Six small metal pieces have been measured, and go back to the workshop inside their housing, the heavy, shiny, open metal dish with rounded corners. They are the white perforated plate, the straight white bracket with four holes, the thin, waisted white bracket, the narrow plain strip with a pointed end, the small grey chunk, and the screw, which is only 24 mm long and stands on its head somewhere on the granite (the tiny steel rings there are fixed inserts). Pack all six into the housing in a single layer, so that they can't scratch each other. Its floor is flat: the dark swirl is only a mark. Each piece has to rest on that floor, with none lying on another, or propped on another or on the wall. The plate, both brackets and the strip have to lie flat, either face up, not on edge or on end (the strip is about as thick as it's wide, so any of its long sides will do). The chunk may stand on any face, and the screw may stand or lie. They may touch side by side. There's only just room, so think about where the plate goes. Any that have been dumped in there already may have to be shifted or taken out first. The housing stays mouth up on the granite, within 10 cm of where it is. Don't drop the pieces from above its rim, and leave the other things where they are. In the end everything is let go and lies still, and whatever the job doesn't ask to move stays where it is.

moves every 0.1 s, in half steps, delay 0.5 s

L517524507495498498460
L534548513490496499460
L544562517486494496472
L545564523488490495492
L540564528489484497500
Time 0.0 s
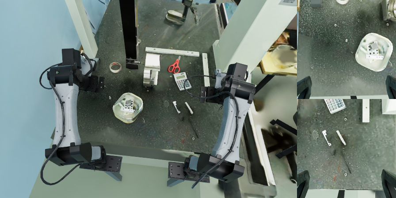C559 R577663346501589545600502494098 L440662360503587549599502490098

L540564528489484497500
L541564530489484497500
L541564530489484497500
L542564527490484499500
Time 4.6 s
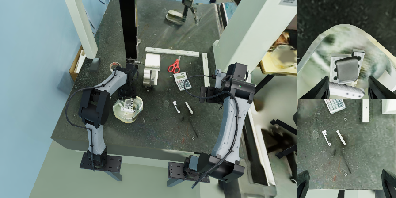C559 R577663346501589545600502494098 L475720376500600502599500514052

L502516499492498498500
L501514497492498498500
L499514498492498498500
L498512496494498497500
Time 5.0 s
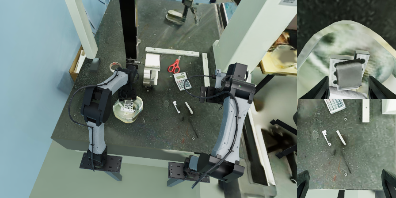C559 R577663346501589545600502494098 L475724375498600497599502514052

L500508496494498497500
L500506496495498496500
L499504498495498496500
hold
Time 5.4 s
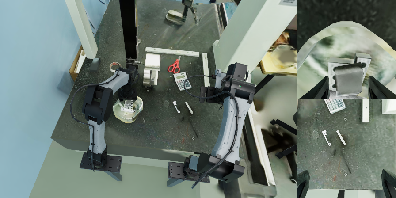C559 R577663346501589545600502494098 L475726375497600495599503514052

hold
L498502496
L498502496
hold
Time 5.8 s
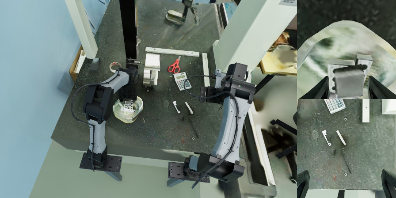C559 R577663346501589545600502494098 L475727375497600495599503514052

hold
hold
hold
hold
L500500500501500502467
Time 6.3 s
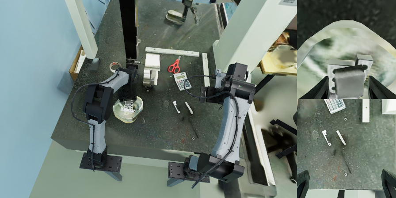C559 R577663346501589545600502494098 L475727375499600493599502515052

L500500500501500502467
L500500500501500502483
L500500500500500500487
L500500500500500500487
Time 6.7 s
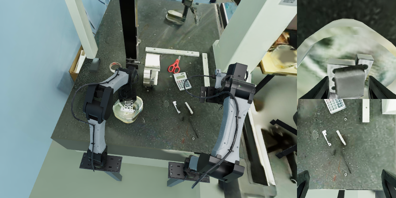C559 R577663346501589545600502494098 L475727375499600492599502515052

L500500500500500500487
L500476500508500498490
L501452502514500497490
L504434500519490494490
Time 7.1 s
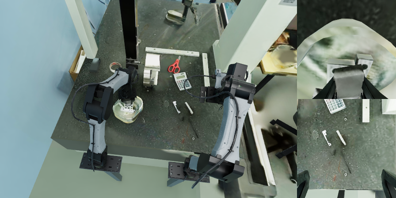C559 R577663346501589545600502494098 L475727375500600493599502515032

L508418498523480492490
L514428492519464494490
L517450489513454495490
L520474482506446494490
L522484481504442495490
L521482484506440494490
L525476491510438492490
L524476494514438492490
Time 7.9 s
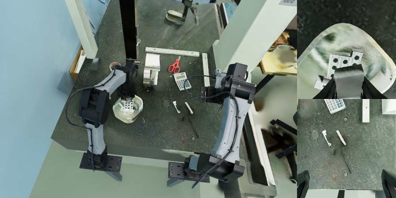C559 R577663346501589545600502494098 L477718376503600502596496528032

L525478496514438492490
L523480496513438491490
L522480499513438491490
L521480497513438491490
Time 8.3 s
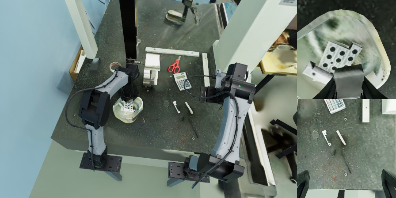C559 R577663346501589545600502494098 L480718373503600501585497552032

L521480497513438491490
L523478496513438491490
L522478499513436491490
L515486503511452494490
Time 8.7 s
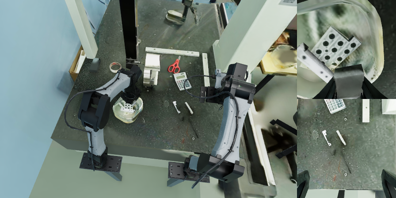C559 R577663346501589545600502494098 L484718371505600503567494574032

L511492508507470496490
L503498510506484499490
L504504511505490502490
L504508511504494503490
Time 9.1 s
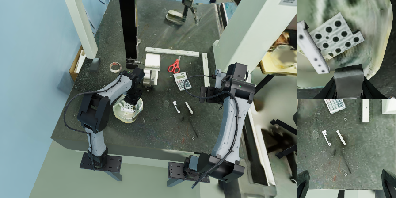C559 R577663346501589545600502494098 L488718370506600506543492590032

L505512513
L505506513
L505498513
L505494513507498501490
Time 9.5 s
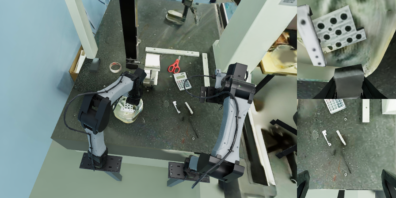C559 R577663346501589545600502494098 L489718370507599508532491594032

L504492511507498501490
L504492511507498501490
L506492511505498502490
L506494511
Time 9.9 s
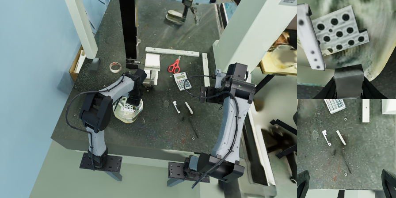C559 R577663346501589545600502494098 L489720370505600506531493595032

L504496507
hold
hold
hold
hold
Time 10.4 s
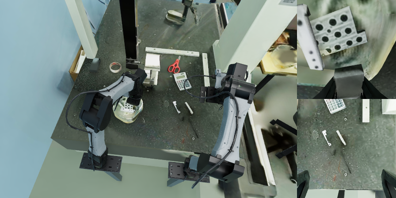C559 R577663346501589545600502494098 L490719372505600508530491595032

L501506497498504501490
L500510496499506503490
L500518496497506504490
L500522496495504503490
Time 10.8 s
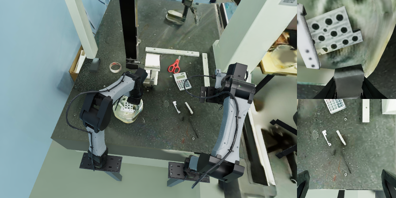C559 R577663346501589545600502494098 L490719372505600509530490595032

L497534495491504505490
L496538493489504506490
L497534495489504506490
L497522495493504504490
L498516496495504503490
L499512498
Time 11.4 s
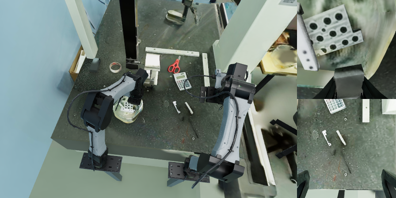C559 R577663346501589545600502494098 L490722372503600507531492595032

L500514500496504502490
L500514500495504503490
L499516498495504503490
L499512498495504503490
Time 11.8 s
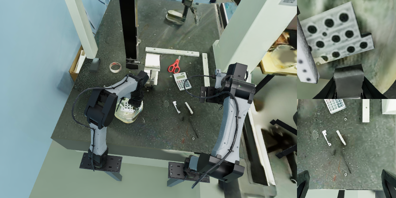C559 R577663346501589545600502494098 L490727371501600502531498595032

L499506498
hold
hold
L498502496
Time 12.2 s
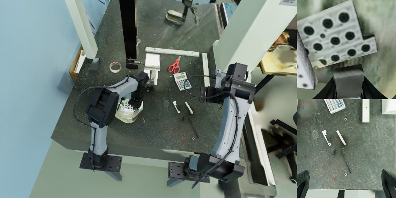C559 R577663346501589545600502494098 L490730372500600500531500595032

L498502496
L497500495
L497502495
L497502495
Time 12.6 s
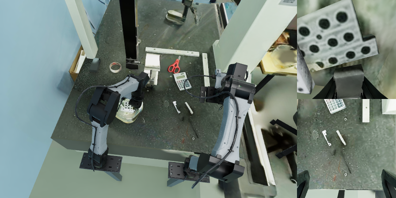C559 R577663346501589545600502494098 L490730372499600500531500595032

L498500496
L498502496
L498500496
L498500496
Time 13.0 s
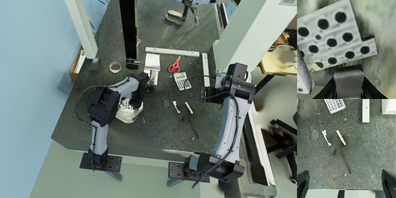C559 R577663346501589545600502494098 L490730372499600500532500595032

L498502496
hold
hold
hold
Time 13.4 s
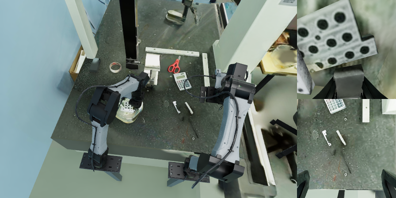C559 R577663346501589545600502494098 L490730372499600499533501594032

L499500498500500500514
L499500498500500500507
hold
L502500504
L502500504
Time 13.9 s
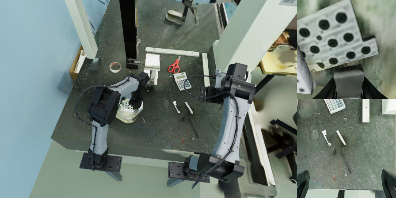C559 R577663346501589545600502494098 L490730372499600499533501594032

L502500504
hold
L501470502509500495500
L501438502518500490500
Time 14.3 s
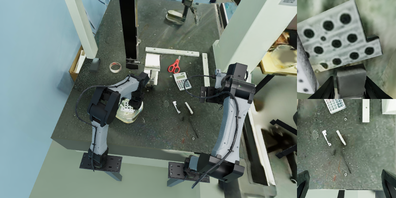C559 R577663346501589545600502494098 L489730371498600498533503594039

L479408486522492486500
L458386473523486483500
L442410461518480483500
L439448458511478487500
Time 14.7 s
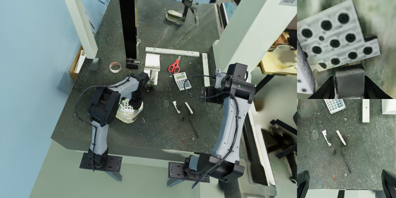C559 R577663346501589545600502494098 L489730371498600498533502594039

L445486457503480489500
L461496466503482489500
L473492480507484487500
L481484490509486488500
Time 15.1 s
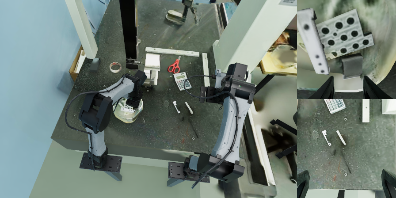C559 R577663346501589545600502494098 L485717368505599510530488595039

L491488500506490490500
L499496507502494492500
L503504510500494496500
L505510509496496497500
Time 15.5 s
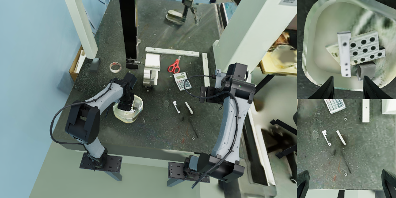C559 R577663346501589545600502494098 L477717361506599510522489597039

L506514511495496498500
L504512511495496498500
L505500513500496496500
L506492515502496495500
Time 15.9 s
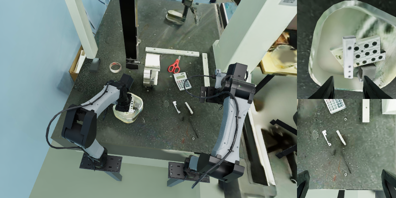C559 R577663346501589545600502494098 L475716361508599512520486597039

L506488515503496494500
L505488513504496495500
L504488511504496495500
L504488511504494495500
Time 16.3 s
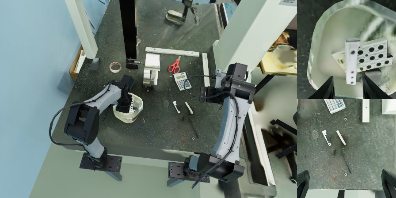C559 R577663346501589545600502494098 L475720360506600508520491598039

L504490511503496496500
L502492508
L502496504
hold
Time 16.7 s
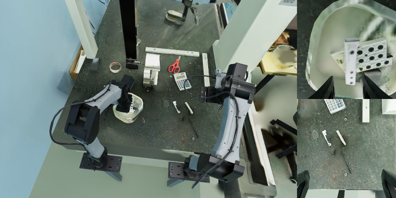C559 R577663346501589545600502494098 L476720361506599508520491598039

hold
hold
L499510498497502506500
L501520497494504515500
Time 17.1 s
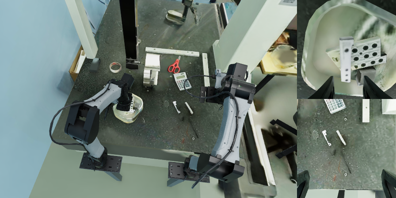C559 R577663346501589545600502494098 L476719362508599510518489598039

L499520498494504515500
L495514496495502512500
L494516494494502510500
L494520494492502511500
L494526494491502512500
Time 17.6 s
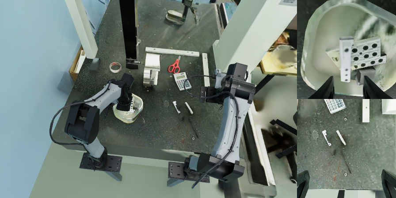C559 R577663346501589545600502494098 L476720363507599509518490598039

L495520491491502509500
L496516493493502508500
L496514493493502508500
L496518493491502509500
